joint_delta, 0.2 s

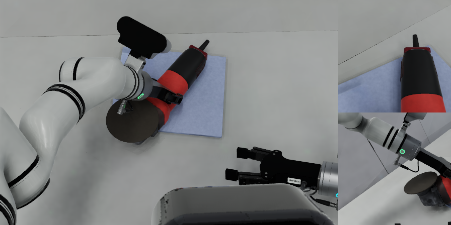R joints 15 120 -58 -44 -98 -90 90, 327 -80 134, 32 91 -26, 79 -41 -46, 63. L joints -65 -115 112 21 112 33 -154, 532 46 60, 44 -34 -83, -60 -80 1, 60. Camera -22 52 922, 50 -1 -87, -3 -100 0

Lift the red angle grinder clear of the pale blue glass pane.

L499500499498499500500459
